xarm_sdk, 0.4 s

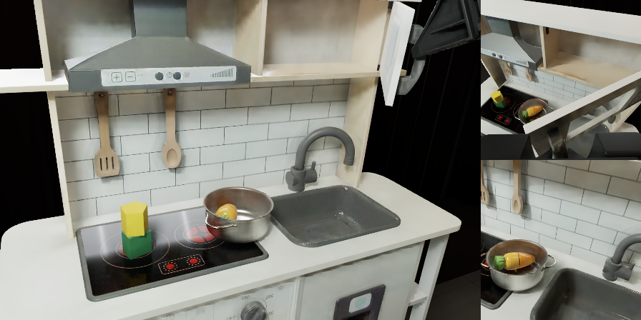R 281 -109 333, 83 35 -44, 39 -92 1, 16. Camera -113 341 394, 83 -40 -38, -42 -91 5
arm.set_servo_cartesian([281.0, -108.6, 332.7, 178.8, -64.2, 24.0])
arm.set_gripper_position(180)

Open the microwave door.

arm.set_servo_cartesian([269.0, -126.5, 331.5, 181.2, -62.8, 19.3])
arm.set_gripper_position(0)
